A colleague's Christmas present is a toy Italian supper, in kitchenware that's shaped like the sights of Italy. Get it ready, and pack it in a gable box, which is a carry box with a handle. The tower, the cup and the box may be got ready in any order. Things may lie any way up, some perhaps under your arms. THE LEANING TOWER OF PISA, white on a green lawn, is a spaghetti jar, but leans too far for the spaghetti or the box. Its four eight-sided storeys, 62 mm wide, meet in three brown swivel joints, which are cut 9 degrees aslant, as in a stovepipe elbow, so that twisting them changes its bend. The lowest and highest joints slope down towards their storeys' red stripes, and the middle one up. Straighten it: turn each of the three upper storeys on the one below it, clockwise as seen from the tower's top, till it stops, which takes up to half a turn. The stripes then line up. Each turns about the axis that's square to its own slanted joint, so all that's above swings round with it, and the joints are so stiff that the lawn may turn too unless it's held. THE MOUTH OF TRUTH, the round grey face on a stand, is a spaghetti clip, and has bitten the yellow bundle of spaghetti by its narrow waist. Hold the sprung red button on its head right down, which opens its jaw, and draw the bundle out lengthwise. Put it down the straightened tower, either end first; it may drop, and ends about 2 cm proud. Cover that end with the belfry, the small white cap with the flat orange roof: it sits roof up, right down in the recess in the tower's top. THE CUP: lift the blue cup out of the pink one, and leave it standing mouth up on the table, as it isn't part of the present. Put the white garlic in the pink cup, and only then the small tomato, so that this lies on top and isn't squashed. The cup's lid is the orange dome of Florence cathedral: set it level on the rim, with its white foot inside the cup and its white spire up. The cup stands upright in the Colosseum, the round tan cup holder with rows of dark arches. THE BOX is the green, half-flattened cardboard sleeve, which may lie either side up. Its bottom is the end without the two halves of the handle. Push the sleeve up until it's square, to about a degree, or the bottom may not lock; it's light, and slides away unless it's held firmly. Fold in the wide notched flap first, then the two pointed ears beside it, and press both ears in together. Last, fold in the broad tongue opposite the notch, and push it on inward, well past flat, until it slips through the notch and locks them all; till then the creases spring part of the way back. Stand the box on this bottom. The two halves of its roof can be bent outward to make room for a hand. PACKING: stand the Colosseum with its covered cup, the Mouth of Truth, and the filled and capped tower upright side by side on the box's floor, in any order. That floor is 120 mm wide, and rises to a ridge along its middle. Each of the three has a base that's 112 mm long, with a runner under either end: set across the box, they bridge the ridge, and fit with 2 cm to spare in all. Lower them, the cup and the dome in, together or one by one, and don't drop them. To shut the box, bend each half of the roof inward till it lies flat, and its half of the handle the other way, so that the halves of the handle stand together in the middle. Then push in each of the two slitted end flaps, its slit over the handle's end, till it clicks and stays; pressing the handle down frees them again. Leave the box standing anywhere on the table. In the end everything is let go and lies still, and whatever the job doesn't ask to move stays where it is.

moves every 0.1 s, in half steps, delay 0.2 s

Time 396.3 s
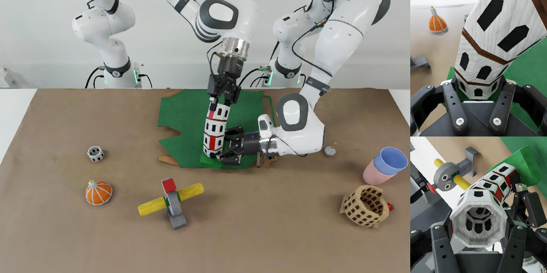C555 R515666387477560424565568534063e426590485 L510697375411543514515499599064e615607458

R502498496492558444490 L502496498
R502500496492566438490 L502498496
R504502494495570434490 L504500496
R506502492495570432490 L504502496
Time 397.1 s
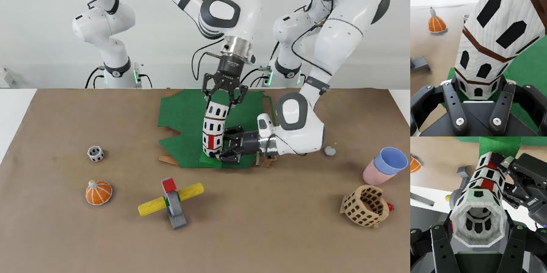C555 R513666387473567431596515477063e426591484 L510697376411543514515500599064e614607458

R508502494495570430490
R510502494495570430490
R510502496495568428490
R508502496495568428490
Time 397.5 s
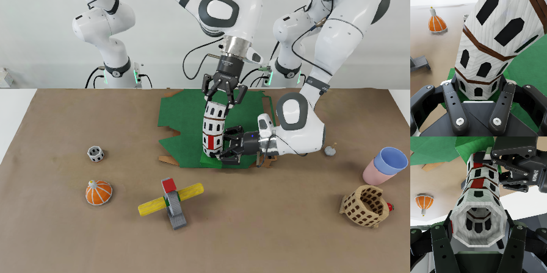C555 R513665387474572436581480444063e426591484 L511697375411543514515500599064e614607458

R506500498493568428490 L494498500
R504500500493568428490 L492496502
R502500502491568428490 L490496502
R502500502491566426490 L490496504
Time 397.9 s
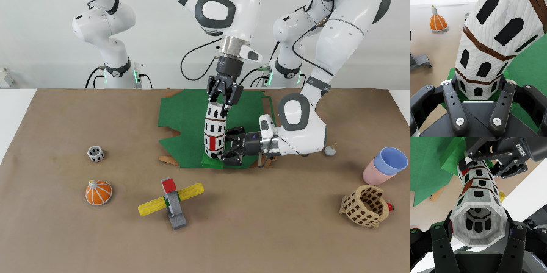C555 R513666386478577441544454423063e425590484 L512697375411543513514500599064e615607458

R502500502489566427490 L488496504
R504500502487568427490 L488496504
R506500500487572433490 L490496504
R508500498488574437490 L492498502
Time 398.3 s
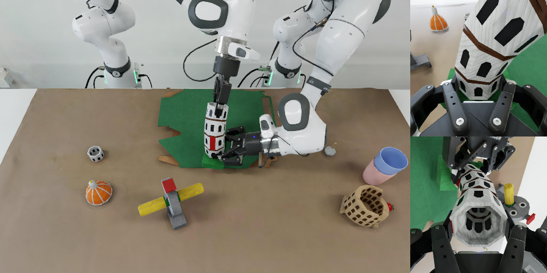C555 R513666387484580442495441419063e423589486 L511697375411543513515500599064e615607458

R508500494492578444490 L494500500
R508502492494582448490
R510500488496584450490
R513500486498586452490 L504502494
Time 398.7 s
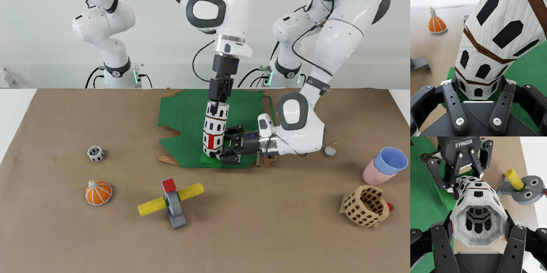C555 R513665388486580442448444435063e423589486 L510696376410542514516500599064e615607458

R517502485500588454490 L508502490
R519502485500588454490 L510502490
R519502485502588454490 L510504490
R517504485502588454490 L510504492
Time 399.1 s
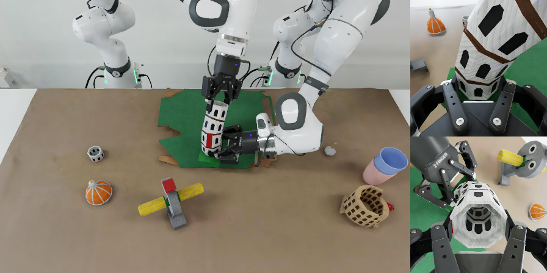C555 R513665387481582446414460468063e425590484 L509696376410542515516499599064e615607458

R515502487502588454490 L508502494
R512502488502590454490 L506502496
R510500490502590454490
R510500492502588454490
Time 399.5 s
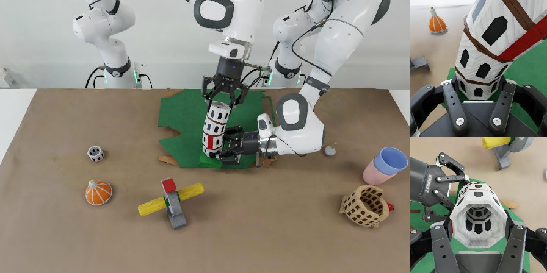C555 R514665385480586452402483511063e427592481 L510696375411542514515499599064e615607458

R508500492502588454490
R508498492502588454490
R508498492502588454490
R508498494502588454490
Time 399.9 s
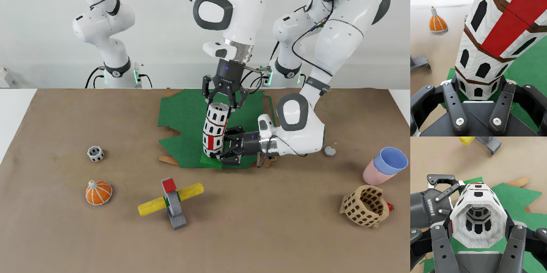C555 R514664384481589459416506553063e428593479 L510697375411542514515499599064e615607458

R508498494502586454490
R508500494502582456490
R508500496501564464490
R508500496501548470490
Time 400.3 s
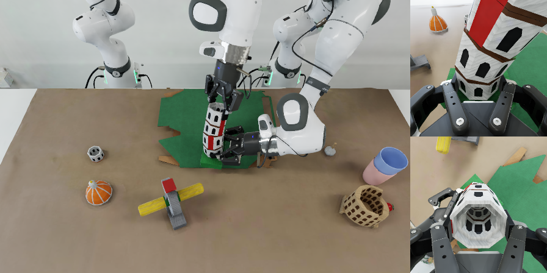C555 R513664383485592465450523584063e428593478 L510697375411542514514499599064e615607458

R508500498501528480490 L496498502
R508500500503516486490 L496498502
R508500500502508490490 L496498504
R508500500502504492490 L496498504
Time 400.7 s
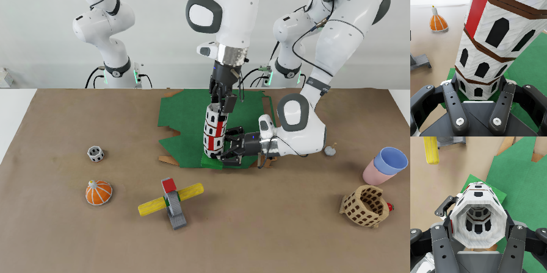C555 R513664383487594467470528591063e428593478 L511697375410543513514499599064e615607457

R508500500502502492490 L496498504
R508500500502500492490 L496498504
R508500500502500494490 L496498504
R506500500 L496498504
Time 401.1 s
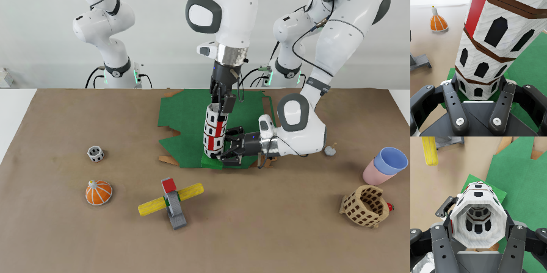C555 R514664383488594468472528592063e428593478 L511697375410542513514499599064e615607457

R504500500 L496498504
R504500500 L496498504
L496498504
L498500502
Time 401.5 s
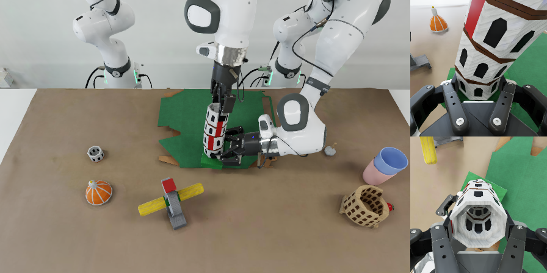C555 R514664383489594469474528592063e428593478 L511697375410542514515499599064e615607458

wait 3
R498502498
R496502496500500502490
R496502496500500502524
R496502496500500502524
R496502496500500502524
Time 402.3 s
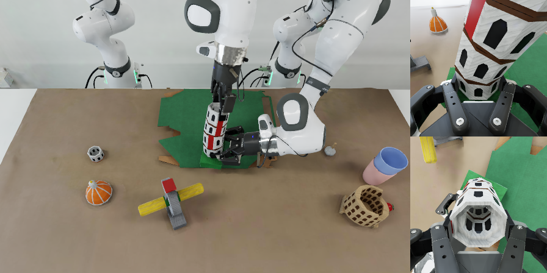C555 R514664383490594469474528592063e427593478 L510696375410542514515500599064e615607458

R494500496500500502517
R494498496500500504505 L508506496
R494496496 L512508494
R496496498 L512508494
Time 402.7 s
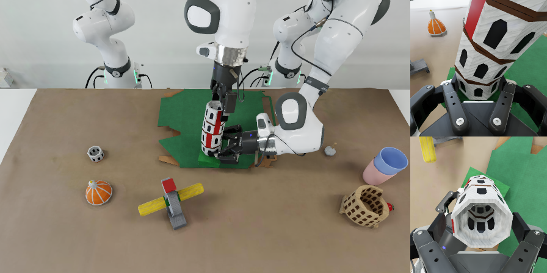C555 R514664383490594469474528592087e427593478 L509696376410542515516500599064e615607458

R496496498 L510506494
R496496498 L506504496
R496496498
R498496496
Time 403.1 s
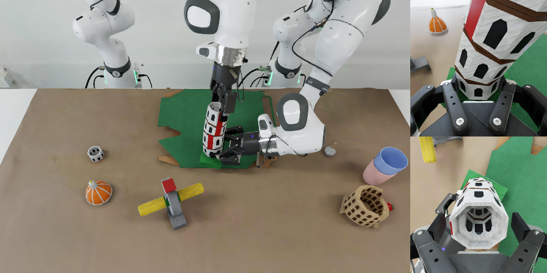C555 R514664383489594469474527593087e427593478 L510696375410542514515500599064e615607458

R500496496
R500496496500486506500
R502496496502474508500
R502498496505440520500
